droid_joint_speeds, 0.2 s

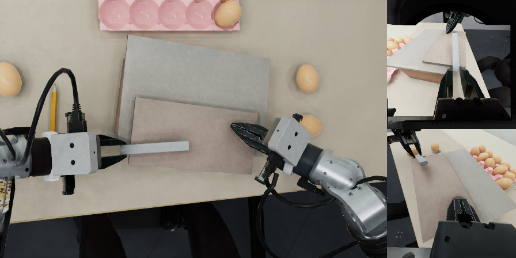R joints -38 -51 25 -17 45 45 25, 311 -62 91, 41 69 -59, 87 -50 2, 0. L joints -48 69 -58 25 -61 -16 -73, 278 119 86, 5 -94 -34, -100 -6 3, 14. Camera 305 200 699, 1 -30 -95, 0 -95 30

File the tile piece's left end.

[0.02, -0.01, 0.00, 0.03, -0.03, -0.06, 0.03, 1.00, 0.12, 0.11, 0.00, -0.14, 0.01, -0.16, -0.01, 1.00]
